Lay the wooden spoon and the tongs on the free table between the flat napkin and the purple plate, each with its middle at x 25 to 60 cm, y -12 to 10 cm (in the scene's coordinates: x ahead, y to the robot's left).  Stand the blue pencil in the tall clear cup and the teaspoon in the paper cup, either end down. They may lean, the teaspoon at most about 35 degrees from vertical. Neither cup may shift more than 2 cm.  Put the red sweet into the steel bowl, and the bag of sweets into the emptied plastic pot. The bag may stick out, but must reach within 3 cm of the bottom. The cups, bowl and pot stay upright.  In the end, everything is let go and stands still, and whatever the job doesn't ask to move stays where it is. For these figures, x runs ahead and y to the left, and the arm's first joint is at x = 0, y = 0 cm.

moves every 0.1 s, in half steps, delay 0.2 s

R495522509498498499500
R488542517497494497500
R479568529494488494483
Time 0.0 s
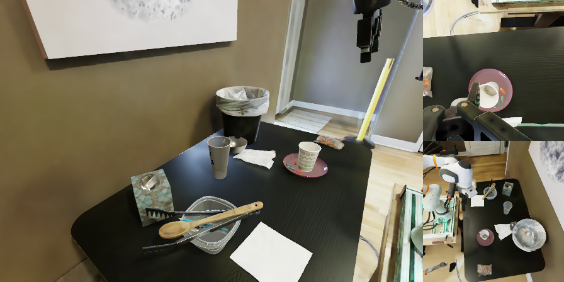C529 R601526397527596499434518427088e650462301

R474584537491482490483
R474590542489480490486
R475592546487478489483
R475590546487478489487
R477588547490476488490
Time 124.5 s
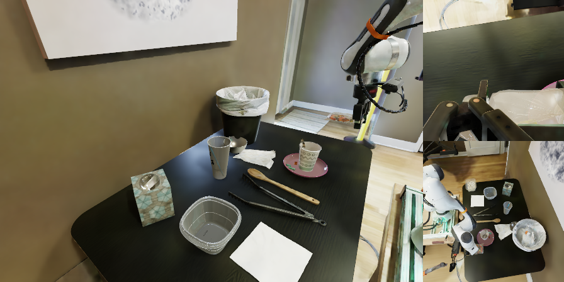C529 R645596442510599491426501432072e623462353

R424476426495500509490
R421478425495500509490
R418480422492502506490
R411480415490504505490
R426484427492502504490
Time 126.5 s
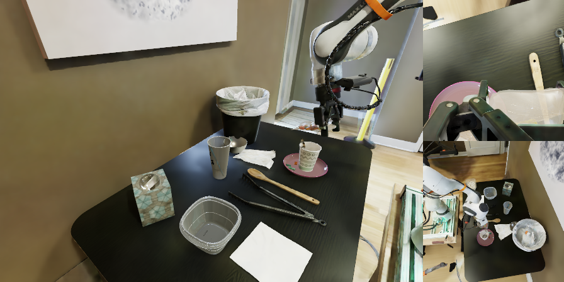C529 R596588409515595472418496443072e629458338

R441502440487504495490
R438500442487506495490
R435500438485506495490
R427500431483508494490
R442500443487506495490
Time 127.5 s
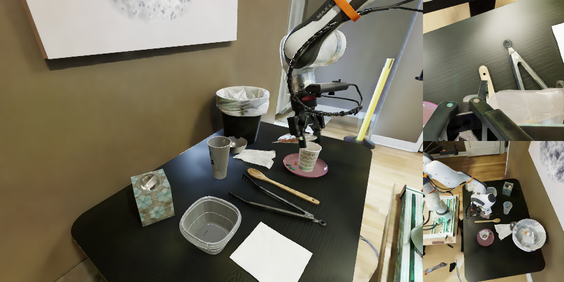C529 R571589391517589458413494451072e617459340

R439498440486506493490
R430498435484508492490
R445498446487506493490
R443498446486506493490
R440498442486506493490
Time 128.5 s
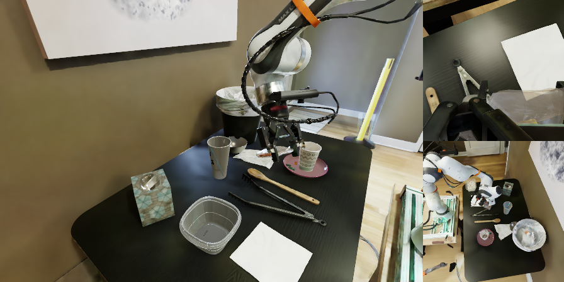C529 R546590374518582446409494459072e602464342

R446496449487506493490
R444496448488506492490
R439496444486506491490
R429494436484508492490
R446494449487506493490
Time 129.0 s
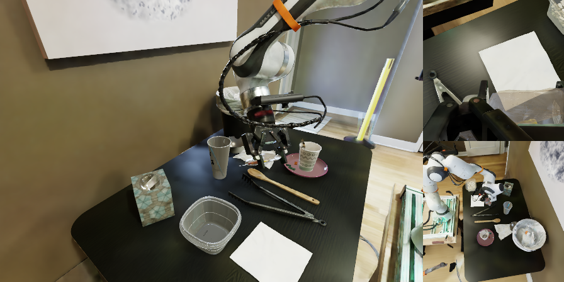C529 R534591366519578441407495463072e595467343

R444496450487506493490
R440494447486506491490
R430492441484508490490
R445494451488506492490
R444496450488506492490
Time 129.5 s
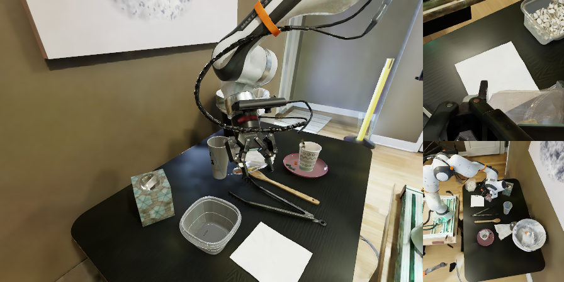C529 R522591357519573435405495468072e588472344

R439496446486506491490
R430494441484508492490
R445494453487506493490
R447496453490506492490
R450494455490506492490
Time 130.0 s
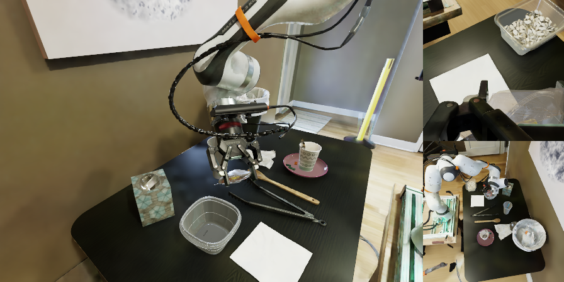C529 R509591349518568429404496472072e581477345

R450492455490506492490
R455492458490504492490
R464494464490504492490
R480494474491502495490
R485494478493502495490
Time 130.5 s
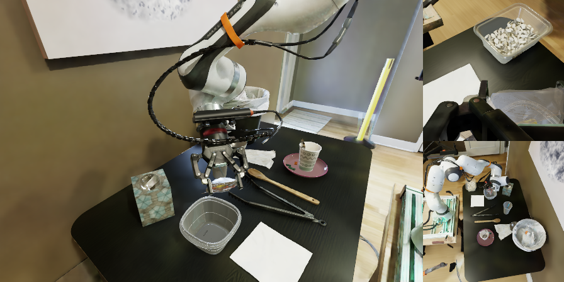C529 R499591342518564425403498475072e575482345

R487492478493502495490
R485490476495502496490
R485488476495502496490
R487490476495502496490
R487490476493502495490
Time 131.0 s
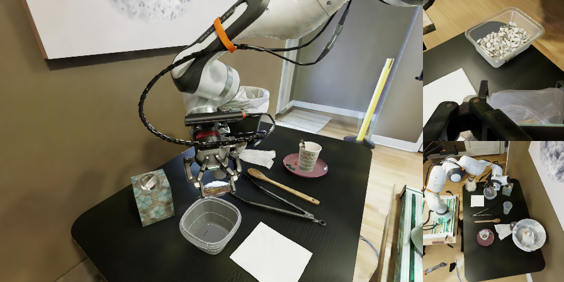C529 R495592340517562424403499477072e572485346

R491492478493502495490
R496492482495500496490
R502492484
R503490486
R505490487
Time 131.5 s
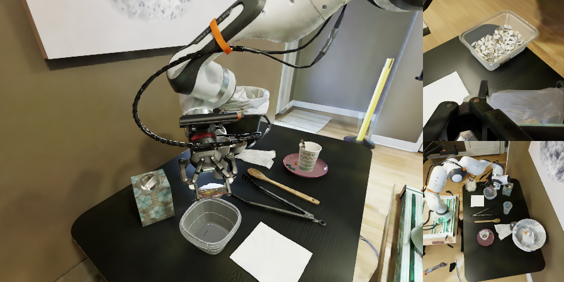C529 R493592338517561423403499477072e571486346

R505490487
R504492489
R503494491
R503496497
R504498501
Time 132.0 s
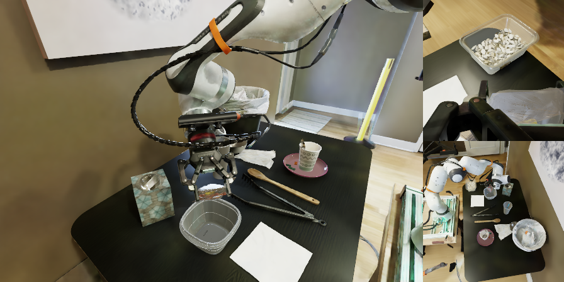C529 R493591337518560422403499477072e571486346

R503498503
R503498503
hold
hold
hold
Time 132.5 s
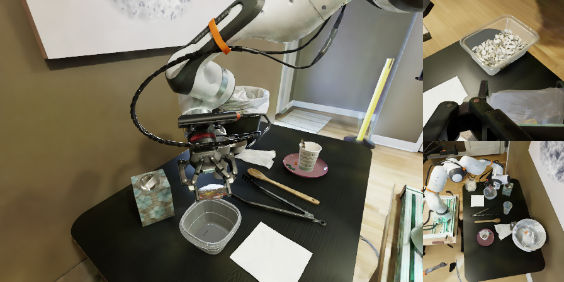C529 R493591337518560422403500477072e571486346

R503498497
hold
hold
hold
hold
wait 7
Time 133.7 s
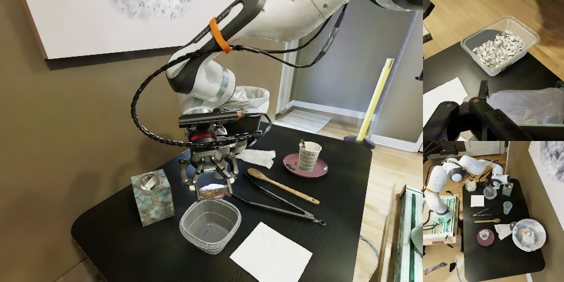C529 R493591336518559422403500477072e571486345

hold
R497522501
R497544501
R497570503
R495590502
R492604499
R490602499
R486580497
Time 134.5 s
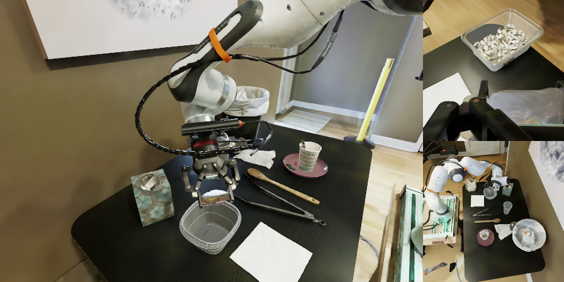C529 R495598337518560422402501478072e570488346

R484566498
R481556500
R478542501
R478540503
R478538503
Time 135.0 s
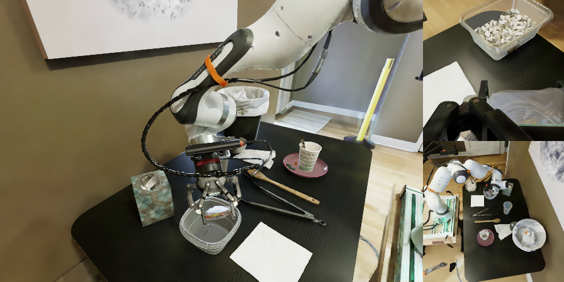C529 R496610336519560422402501478072e566493347

R478538503
R478534501
R478532501
R478532501
R480534501
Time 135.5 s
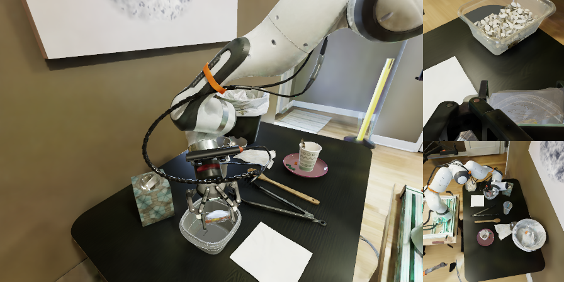C529 R496614336519560422403501478072e564496347

R480536501
R480530501
R480524501
R478518501499500504517
R478516501499500504517
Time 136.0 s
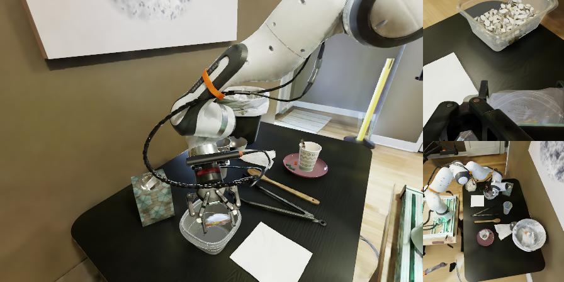C529 R496617336519560422403502478072e563498348

R482514502497500501517
R489510502497500501509
R495506502
hold
hold
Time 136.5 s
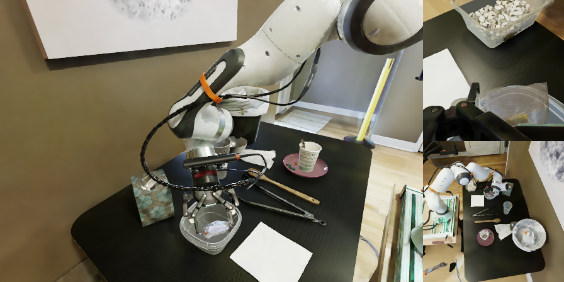C529 R493620336518560422403500478088e562500349

R503496499
R505494498
R505496498
R505496498
R505496498
R505496498
R504496499
R504496499
R504498501
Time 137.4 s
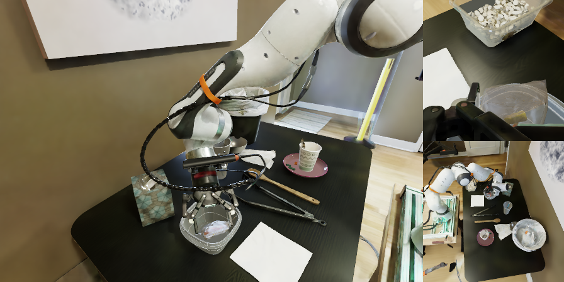C529 R493620336518560422403500478088e562501349

R504498501
hold
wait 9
R497480508
R496462518
R492442533
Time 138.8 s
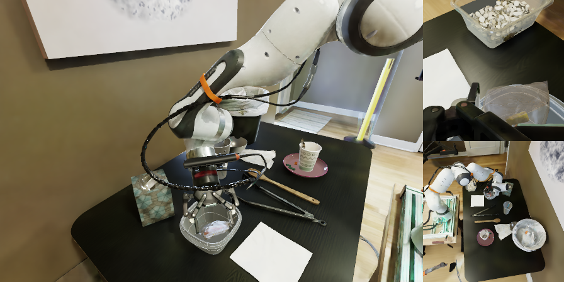C529 R493620337518559422402500478088e562501349

R490428545
R490436552513500500500
R489450554525500502500
R489464554537500503500
R490474552547502504500
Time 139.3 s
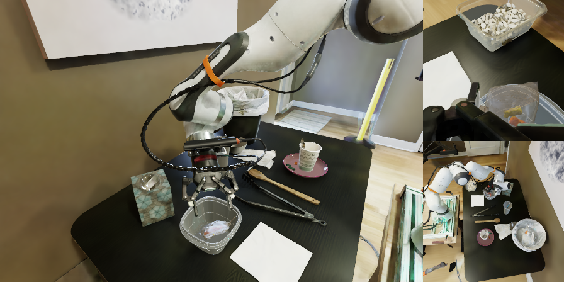C529 R493609343517561422403498477088e565496349

R492482552553502506500
R494482553555504507500
R497482554552504508500
R498484552549504507500
R500488540538504505500
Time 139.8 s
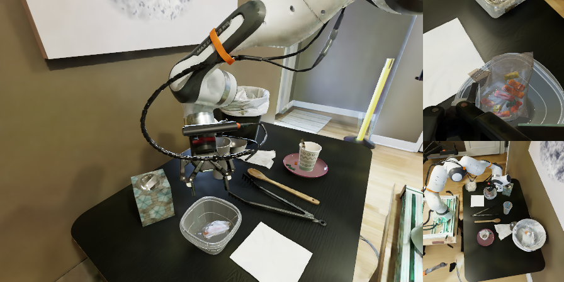C529 R491603354513580442403499476088e571486344

R498490535534504506500
R496494530530504504500
R494496528528506504500
R493496525525506502500
R493496521520504503500
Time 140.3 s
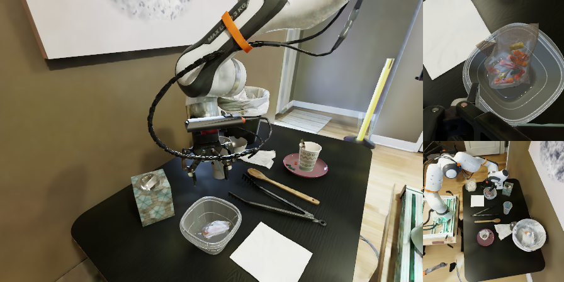C529 R491600362509591460403499476088e576479339

R491496520520504503500
R490494522520504503500
R491494520520504503500
R489494513516504504500
R488496509512504502500
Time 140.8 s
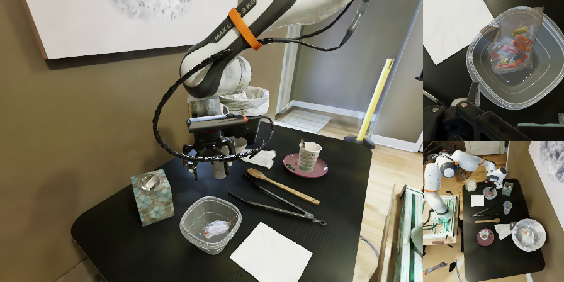C529 R492600365508595469403500476088e578477337

R490498505510504501500
R490500505508504501500
R488502504508504501500
R488500504508504501500
R489500502506502500500
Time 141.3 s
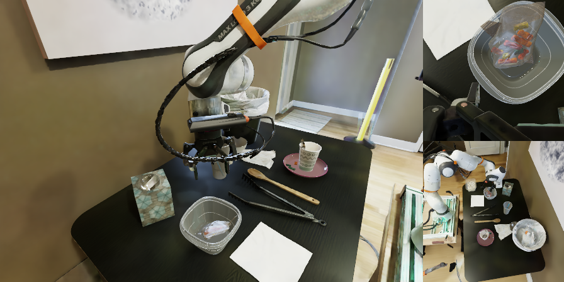C529 R492599366507596472403500476088e579476336

R493500502
R495500502
R497500503
hold
hold
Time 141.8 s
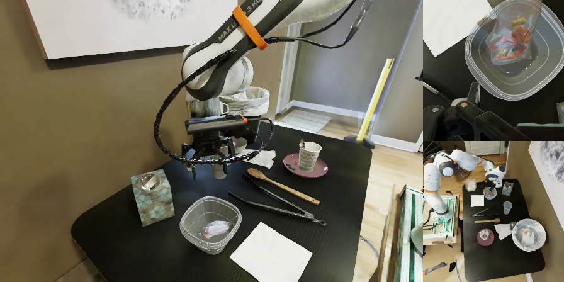C529 R490599366506597475403500477088e579476335

hold
hold
hold
hold
hold
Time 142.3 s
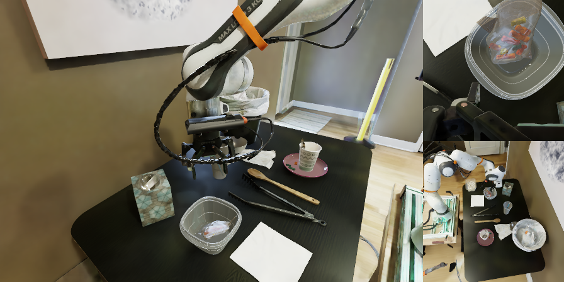C529 R490599367506597475403501478088e579476335

hold
hold
hold
hold
hold
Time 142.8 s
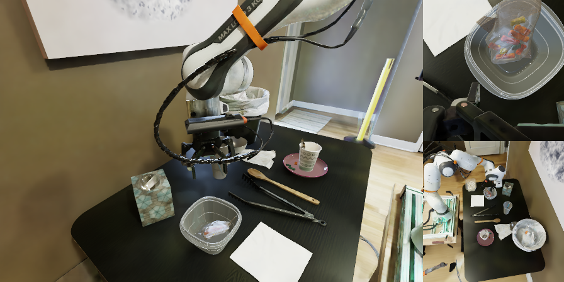C529 R490599367506597475403500478088e579476335

hold
hold
hold
hold
hold
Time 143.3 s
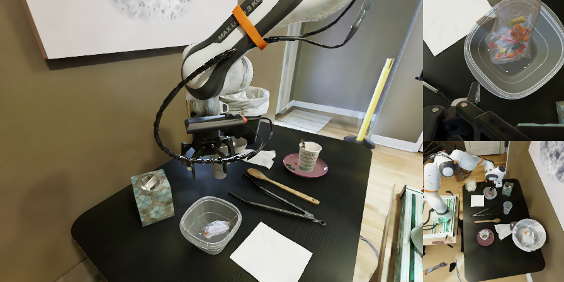C529 R490599367506597475403500478088e579476335

done
